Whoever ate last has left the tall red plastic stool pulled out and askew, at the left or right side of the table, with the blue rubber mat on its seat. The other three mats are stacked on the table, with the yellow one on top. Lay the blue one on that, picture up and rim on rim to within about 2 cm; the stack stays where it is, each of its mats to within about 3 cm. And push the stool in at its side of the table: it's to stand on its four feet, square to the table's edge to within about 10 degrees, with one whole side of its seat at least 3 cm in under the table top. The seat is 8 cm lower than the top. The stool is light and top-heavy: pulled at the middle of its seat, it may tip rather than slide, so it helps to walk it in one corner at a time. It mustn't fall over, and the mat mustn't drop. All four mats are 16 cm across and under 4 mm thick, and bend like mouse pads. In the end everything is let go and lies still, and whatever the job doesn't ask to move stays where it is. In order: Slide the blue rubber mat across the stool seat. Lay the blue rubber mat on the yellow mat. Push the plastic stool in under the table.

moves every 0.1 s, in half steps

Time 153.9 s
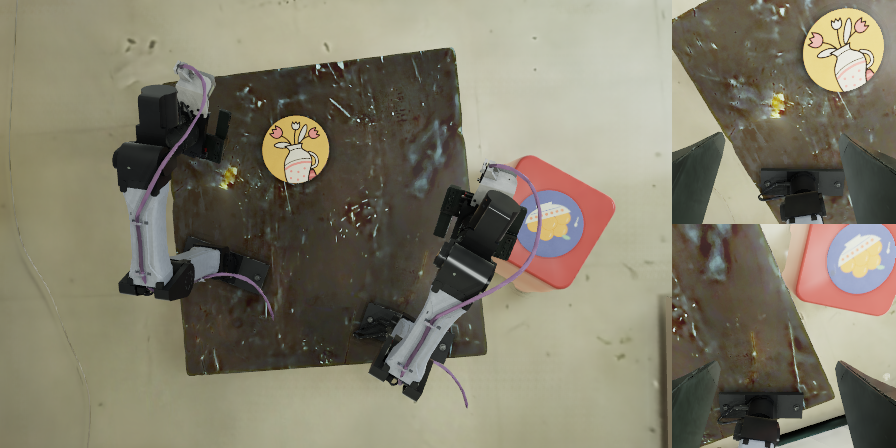C583 R525816260516589544595498468087 L396814305517587546594500466087

R523528506497516505500
R545556512494530509500
R577592518491552516500
R592612523488566521500
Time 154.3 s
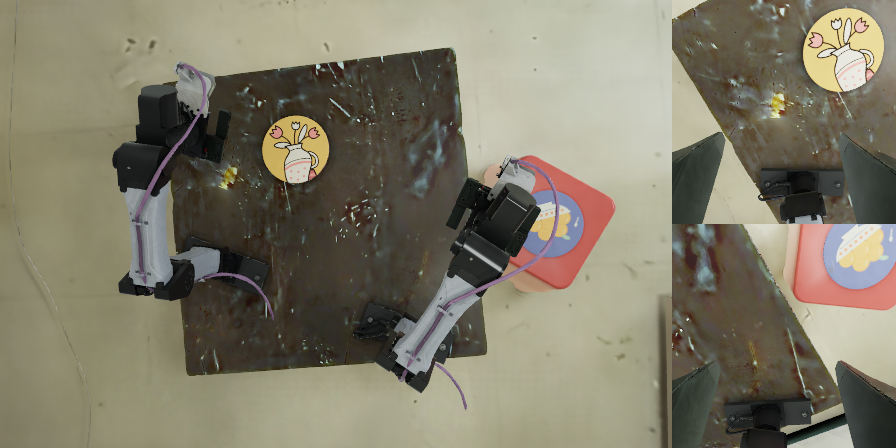C583 R533826263517591538589502455087 L396814305517587546594500466087

R602624521486576521500
R604628521486580521500
R606626521486582521500
R606626521486584521500
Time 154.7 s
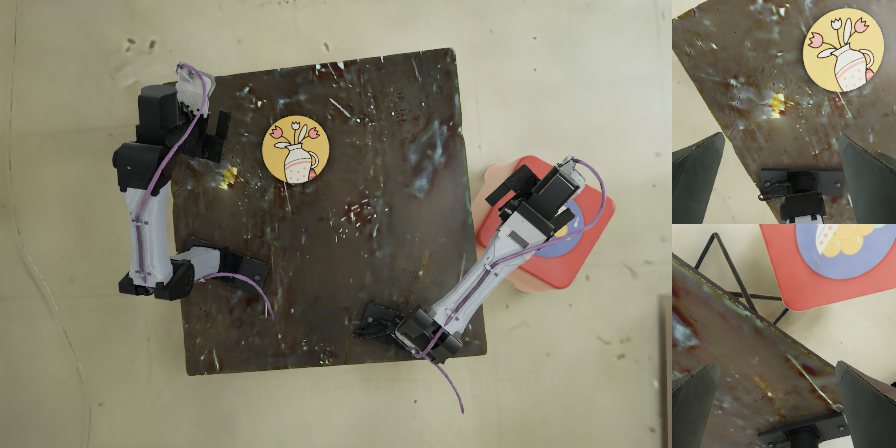C583 R550849266516597520565505424087 L396814305517587546594500466087

R608626522485584519500
R613616529488586514500
R614606533490586510500
R612604534492588510500
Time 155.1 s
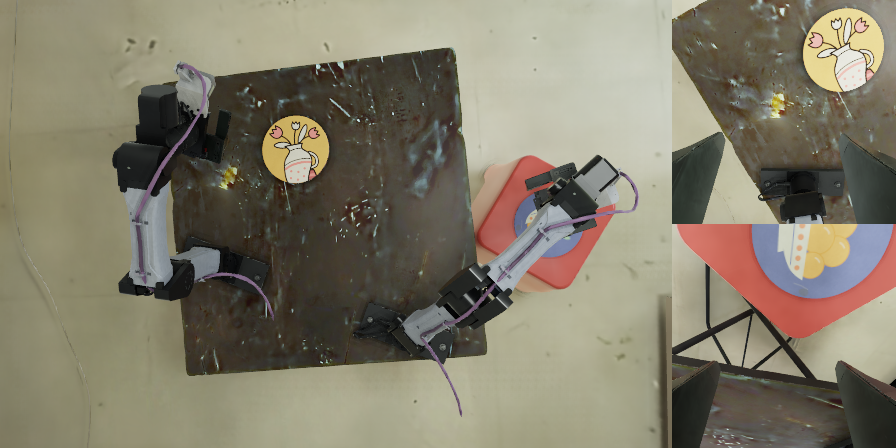C583 R566872270509600503529501404087 L396814305517587546594500466087

R595610529490586510500
R580618523488584510500
R552614517488578510500
R535610512489572508500
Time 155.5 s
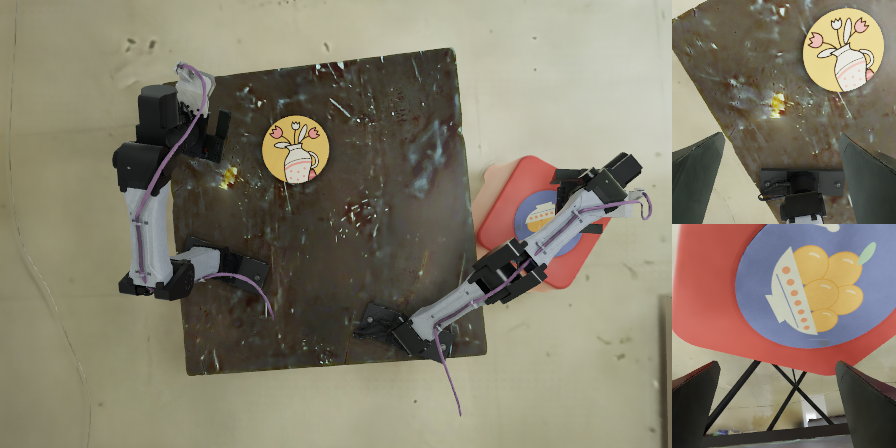C583 R575894272498600493491492401087 L396814305517587546594500466087

R522580506493558503500
R518554509494546501500
R518522509499530496500
R521508512501520494500
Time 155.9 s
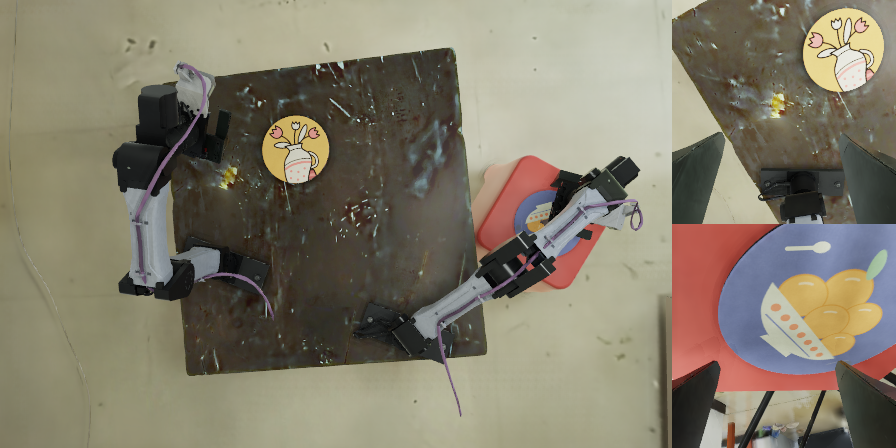C583 R575903272493599488472487405087 L396814305517587546594500466087

R518500507501512496500
R518500507503510495500
R515500505501508496500
R515500503501506496500
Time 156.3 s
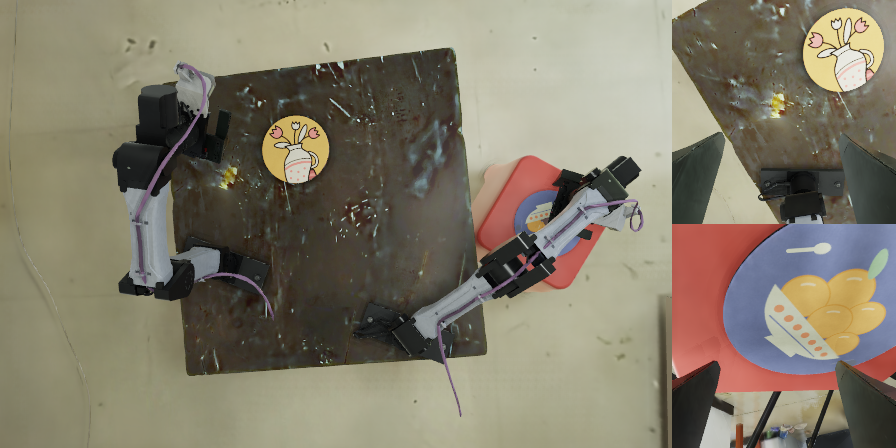C583 R576903273493599489469488406087 L396814305517587546594500466087

R513502504501504496500
R509502502
R504502499
hold
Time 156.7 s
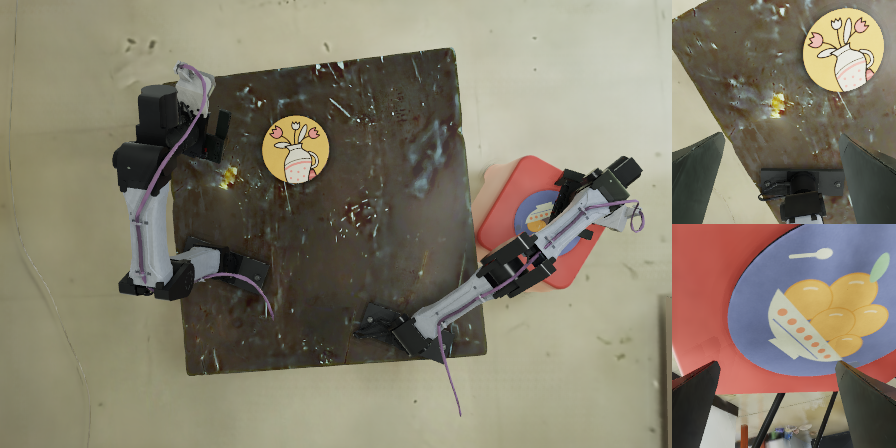C583 R577903273494599489468488406087 L396814305517587546594500466087

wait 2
R504506499500496500500
R504512499500490500500
R504514499500488500500
R504514499500486500500
R504514499500484498500
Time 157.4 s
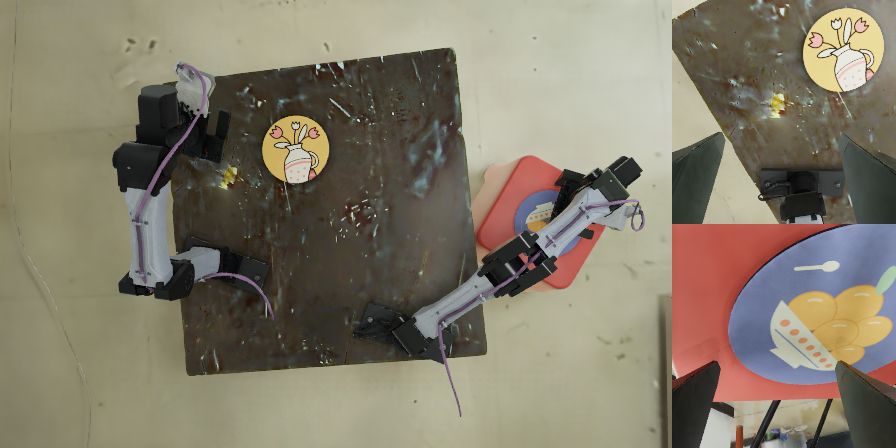C583 R578906273494599489470488405087 L396814305517587546594500466087

R504512499500486498500
R500512498500490500500
R498516498498492500500
R496518499498494502500
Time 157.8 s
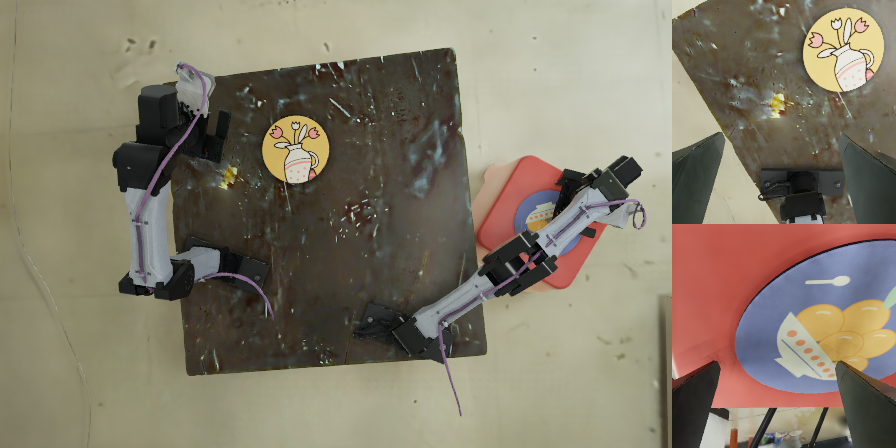C583 R579907273496599490473489404087 L396814305517587546594500466087

R493520497498494502500
R496520499500494500500
R500500500500500500500
R500500500500500500500
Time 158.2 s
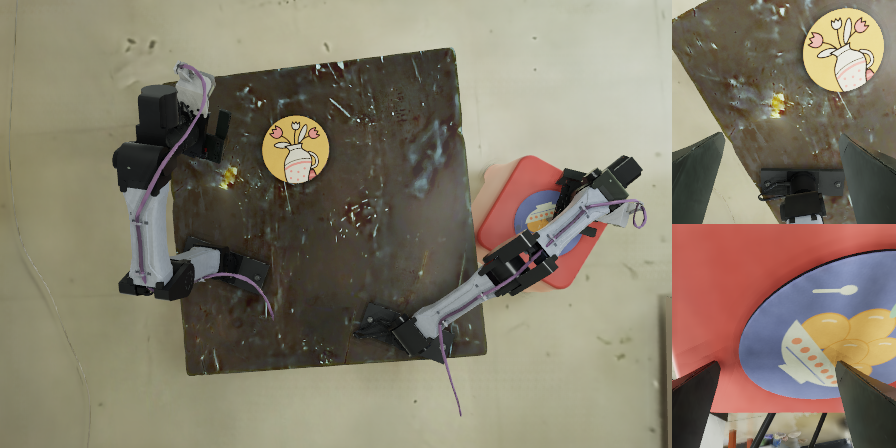C583 R579908274496600491473490404087 L396814305517587546594500466087

hold
hold
R495502485
R490504471
R483504454
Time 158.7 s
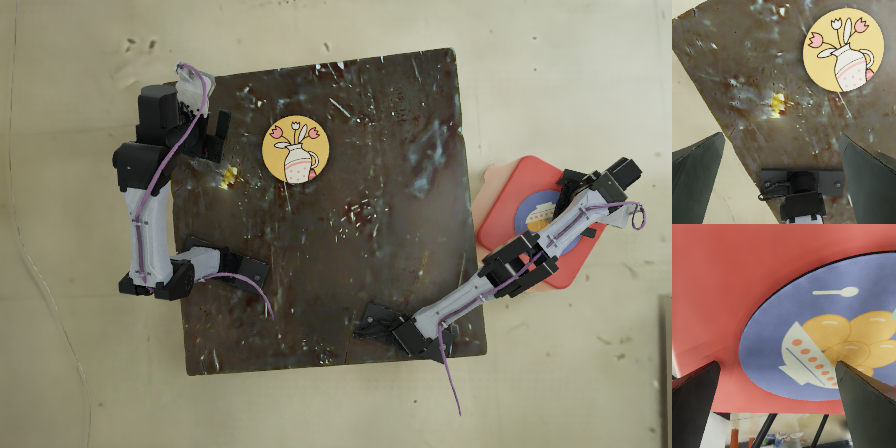C583 R579908274497600494473493404087 L396814305517587546594500466087

R478502437494498503500
R473500424491496506500
R473500424489494504500
R471500424489492504500
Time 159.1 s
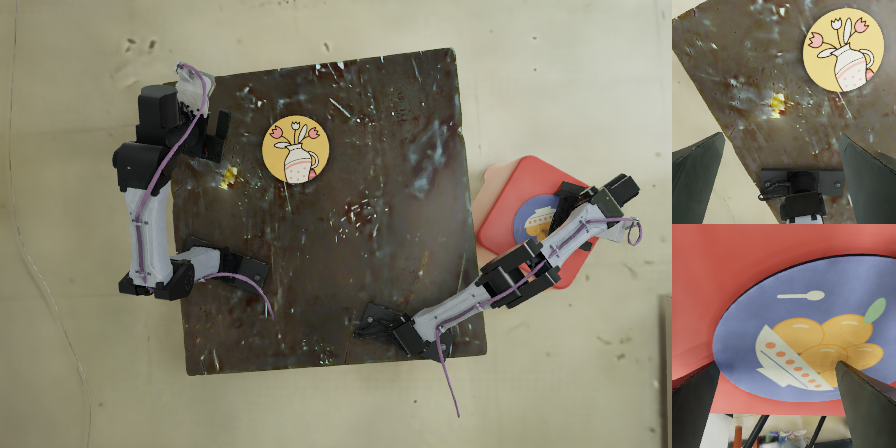C583 R577909266496600495471494405087 L396814305517587546594500466087

R471500424489490504500
R471500422489490504500
R471500422488490502500
R469500422488490502500
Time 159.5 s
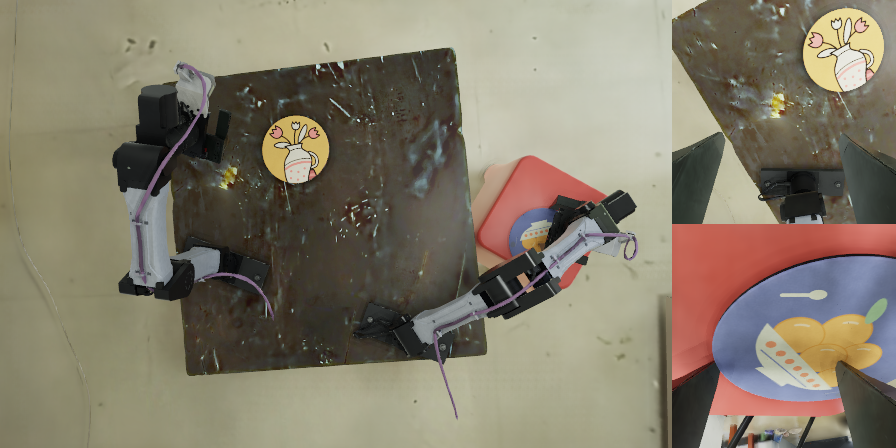C583 R575908258495600494472493404088 L396814305517587546594500466087

R469498424488490502500
R473490436488492502500
R477482445490492502500
R482460461492492502500
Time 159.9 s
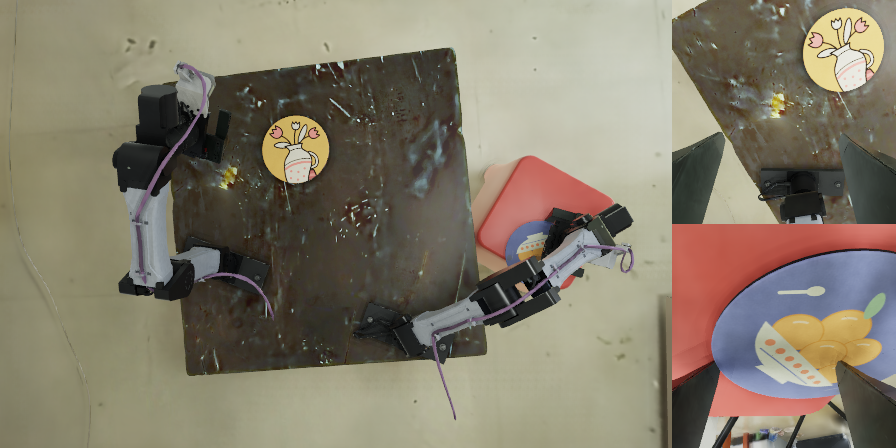C583 R572908251494599492472490404088 L396814305517587546594500466087

R486436470494492499500
R490432467509494494495
R496430466526494487495
R492442457540494484491
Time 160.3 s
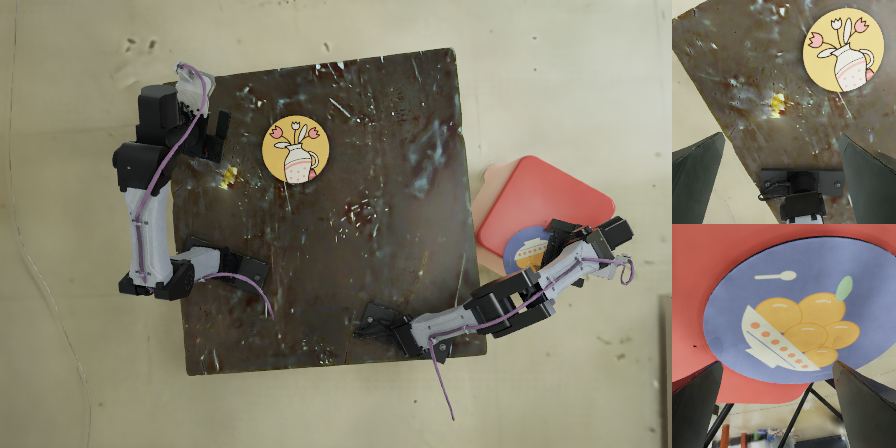C583 R572903245497600495472495404082 L396814305517587546594500466087

R482456457548492487494
R470466459553490490491
R465470464557488491494
R463470468559486489490
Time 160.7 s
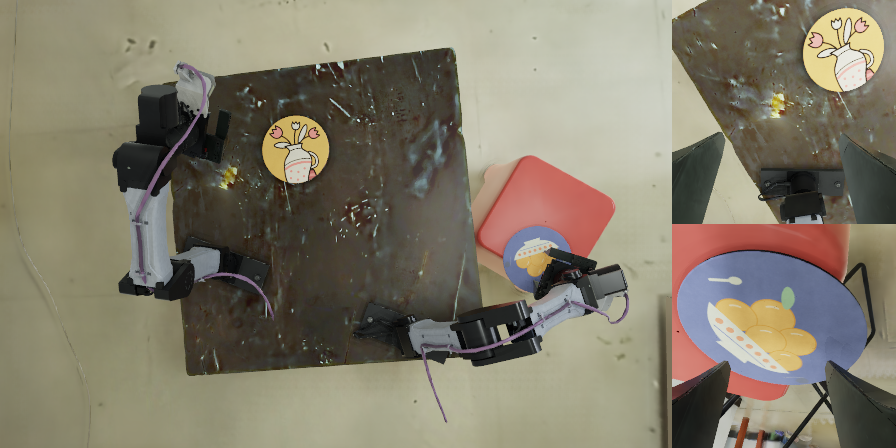C583 R571901234505598519469519407070 L396814305517587546594500466087

R464468472561484486493
R465466474561484486490
R467464476562484484494
R469464477564484482491
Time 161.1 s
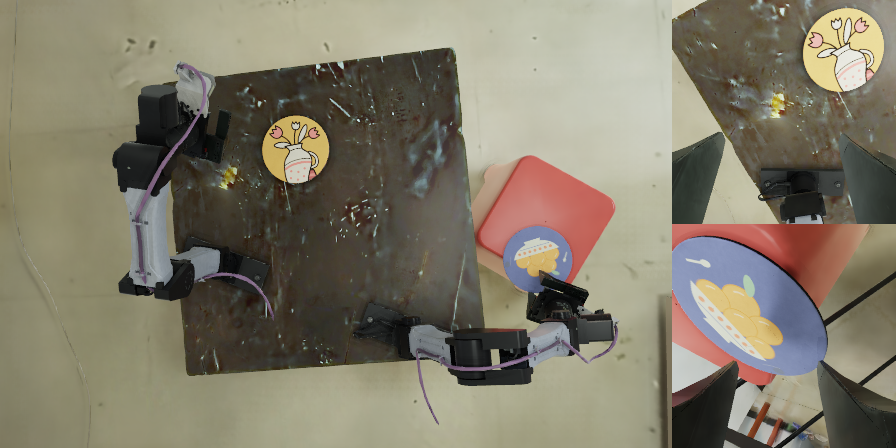C583 R568901226511589544469545416058 L396814305517587546594500466087

R469462477565482477494
R474462481565482475490
R475466484564484473493
R477486494555484477493
